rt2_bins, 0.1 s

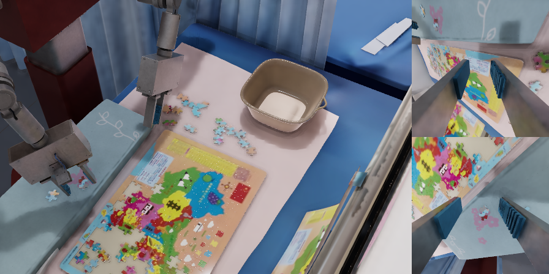R 304 -281 93, 23 17 -96, -60 -75 -28, 54. L 337 -41 95, 9 -54 -84, -8 83 -54, 31. Camera 888 -686 1051, -33 54 -77, 85 52 0

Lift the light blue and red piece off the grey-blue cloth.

0 127 129 128 127 132 126 78 128 127 129 126 126 128 151
